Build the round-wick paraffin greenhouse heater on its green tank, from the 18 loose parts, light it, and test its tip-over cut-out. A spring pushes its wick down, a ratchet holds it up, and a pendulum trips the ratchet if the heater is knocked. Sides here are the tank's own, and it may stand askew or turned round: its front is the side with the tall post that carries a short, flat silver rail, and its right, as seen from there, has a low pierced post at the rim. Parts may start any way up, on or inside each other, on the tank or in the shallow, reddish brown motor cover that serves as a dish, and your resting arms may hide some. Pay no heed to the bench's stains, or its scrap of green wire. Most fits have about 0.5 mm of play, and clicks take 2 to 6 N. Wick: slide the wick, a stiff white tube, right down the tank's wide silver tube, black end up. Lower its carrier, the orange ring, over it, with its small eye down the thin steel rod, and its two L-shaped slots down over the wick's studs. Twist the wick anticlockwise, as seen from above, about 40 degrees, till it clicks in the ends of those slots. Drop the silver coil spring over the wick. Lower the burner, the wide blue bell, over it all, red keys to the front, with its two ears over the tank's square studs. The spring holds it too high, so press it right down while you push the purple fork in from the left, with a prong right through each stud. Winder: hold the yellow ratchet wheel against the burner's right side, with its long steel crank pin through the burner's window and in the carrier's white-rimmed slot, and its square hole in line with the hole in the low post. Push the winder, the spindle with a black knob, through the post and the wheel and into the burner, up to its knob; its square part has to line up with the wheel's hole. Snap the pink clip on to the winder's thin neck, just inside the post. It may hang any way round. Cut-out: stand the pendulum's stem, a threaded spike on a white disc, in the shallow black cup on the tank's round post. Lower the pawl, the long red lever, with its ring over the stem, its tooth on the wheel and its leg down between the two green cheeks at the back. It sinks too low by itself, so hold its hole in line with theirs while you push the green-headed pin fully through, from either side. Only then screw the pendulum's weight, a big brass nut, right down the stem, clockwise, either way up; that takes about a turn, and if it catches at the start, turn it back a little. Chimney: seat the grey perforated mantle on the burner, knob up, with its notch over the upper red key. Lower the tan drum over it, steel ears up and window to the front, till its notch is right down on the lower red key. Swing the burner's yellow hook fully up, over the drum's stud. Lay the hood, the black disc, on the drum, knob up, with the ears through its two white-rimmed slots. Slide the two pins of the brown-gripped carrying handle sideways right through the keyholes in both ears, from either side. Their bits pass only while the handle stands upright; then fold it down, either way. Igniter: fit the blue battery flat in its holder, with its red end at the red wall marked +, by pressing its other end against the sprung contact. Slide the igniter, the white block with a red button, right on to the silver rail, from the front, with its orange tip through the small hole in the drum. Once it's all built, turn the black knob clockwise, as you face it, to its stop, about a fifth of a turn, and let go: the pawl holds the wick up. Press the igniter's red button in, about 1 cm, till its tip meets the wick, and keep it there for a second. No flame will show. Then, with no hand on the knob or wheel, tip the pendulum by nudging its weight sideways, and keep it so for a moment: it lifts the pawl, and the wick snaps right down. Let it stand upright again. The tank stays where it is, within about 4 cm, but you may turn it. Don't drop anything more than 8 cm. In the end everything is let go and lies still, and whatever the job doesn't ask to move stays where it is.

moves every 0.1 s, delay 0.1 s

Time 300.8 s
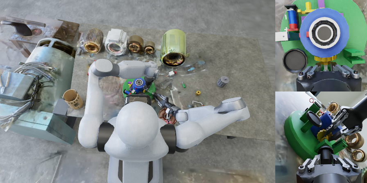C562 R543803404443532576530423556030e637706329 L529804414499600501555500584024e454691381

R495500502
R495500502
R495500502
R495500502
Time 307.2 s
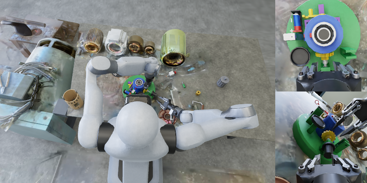C562 R546800396440540569527429565029e642700316 L529792414499600501555499584042e452684380

R510497493495499499500
R511500491495499499500
R511499492495499500500
R511499492495499500500
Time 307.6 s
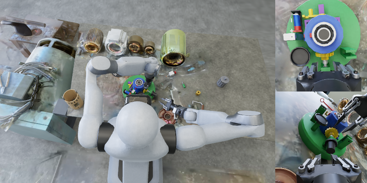C562 R551800391439548563524435572028e644698304 L529792414499600501555499584042e452684380

R511499492496499499500
R509499493496499499500
R509499493496499500500
R510499493497499500500
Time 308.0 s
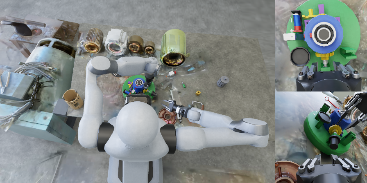C562 R554801388438552559522440577028e645699295 L529792414499600501555499584042e452684380

R512499493497499499500
R512499493497499499500
R512499494497500500500
R512500493497500500500
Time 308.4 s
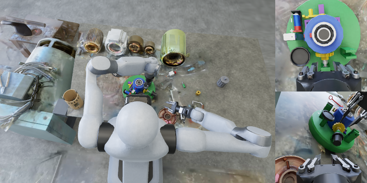C562 R559801383437556554520445581028e645701283 L529792414499600501555500584042e452684380

R512500493497499499500
R510499494497499499500
R510499494497499499500
R511500493497499500500
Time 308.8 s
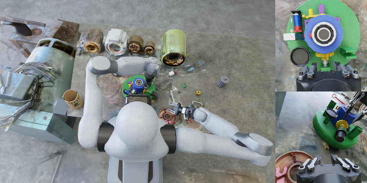C562 R562802379436559550518449584028e644703276 L529792414499600501555500584042e452684380

R512500493497500500500
R512502491496500499500
R511502491496500499500
R512501491497500499500
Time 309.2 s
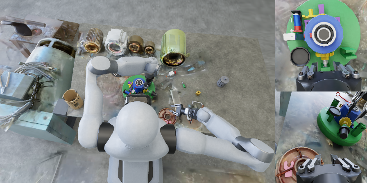C562 R566802375436562545516453587028e643705271 L529792414499600501555500584042e452684380

R512501491496499499500
R511502492496499500500
R511502493497499500500
R511503490496499499500
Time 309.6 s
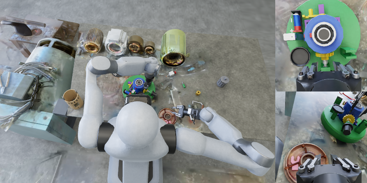C562 R570803371435565541514458589028e641706267 L529792414499600501555500584042e452684380

R511503490496500499500
R511503490496500499500
R511503490496499499500
R511502491496499500500
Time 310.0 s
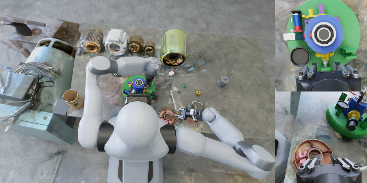C562 R573804367436568535512463592028e641706264 L529792414499600501555500584042e452684380

R511503490496499500500
R510503491496500499500
R509504491495499499500
R508505490495499499500
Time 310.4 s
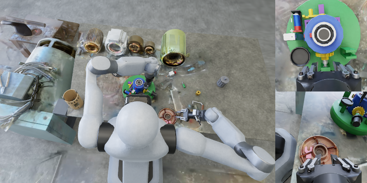C562 R577805362435570530510469594028e640706263 L529792414499600501555500584042e452684380

R509506491495499499500
R507505491495499499500
R507505493495499499500
R506504493496499500500
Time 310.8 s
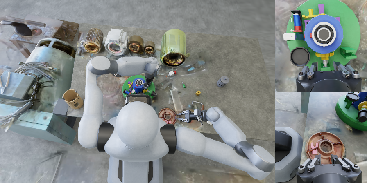C562 R580807358436573523507475597028e640705264 L529792414499600501555500584042e452684380

R506504494496499500500
R505504494496499499500
R503505496496499499500
R501506497496499499500
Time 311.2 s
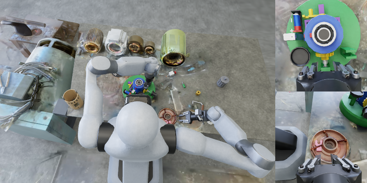C562 R581809356436574518505481598028e641704266 L529792414499600501555500584042e452684380

R500506497496499499500
R499506496496499500500
R500506497497499500500
R500506497497499499500
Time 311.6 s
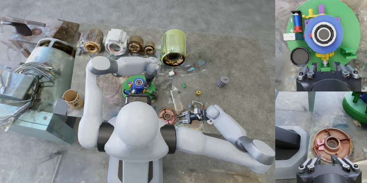C562 R581812355436576513503486599028e643703270 L529792414499600501555500584042e452684380

R500505497497499500500
R499504497496499500500
R500505497496499499500
R499505497497499499500
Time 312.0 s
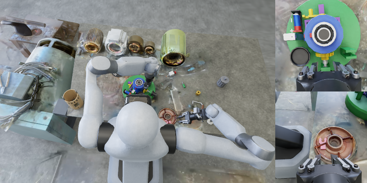C562 R581813354436576509502490599028e643703274 L529792414499600501555500584042e452684380

R500505496497499500500
R500504497
R500504499
R498505500
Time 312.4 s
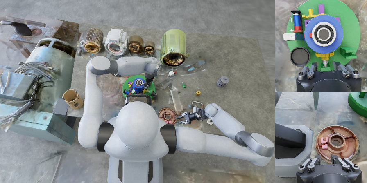C562 R580815353436577506500493600028e644702277 L529792414499600501555500584042e452684380

R498503500
hold
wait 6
R498501500
R497502500
